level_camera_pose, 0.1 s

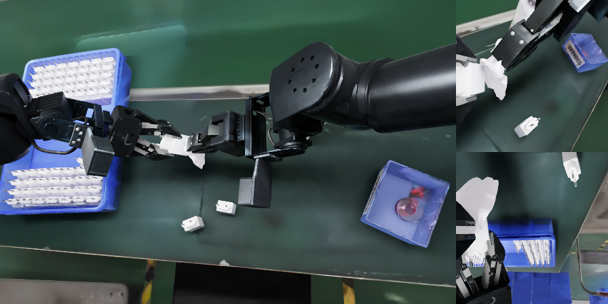R -165 515 175, -87 50 4, -50 -87 3, 9. L -224 529 187, 68 73 -3, -54 47 -70, 36. Camera 715, -19 94 29, 98 19 0
R459629294413550504450413503009 L444632297568573497446547430036

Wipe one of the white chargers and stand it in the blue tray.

R459628294414550504450413503000 L442634297567574497429562466000
